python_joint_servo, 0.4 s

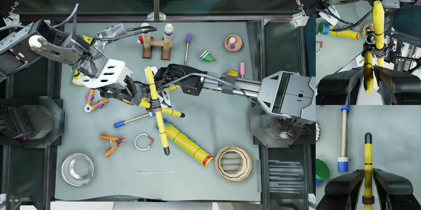R joints -19 24 2 21 50 -49, 97 23 54, -19 32 -93, 94 34 -8, 13. L joints 27 -6 -7 -41 76 -47, 48 52 373, -40 -63 -66, -13 -67 73, 12. Camera 3 -2 854, 7 0 -100, 0 -100 0
right.servo_j([-0.330, 0.426, 0.034, 0.373, 0.868, -0.850])
right.gripper.move(0.013)
left.servo_j([0.465, -0.103, -0.124, -0.718, 1.326, -0.812])
left.gripper.move(0.012)

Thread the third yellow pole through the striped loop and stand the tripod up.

right.servo_j([-0.418, 0.336, 0.101, 0.359, 1.035, -0.901])
right.gripper.move(0.000)
left.gripper.move(0.000)
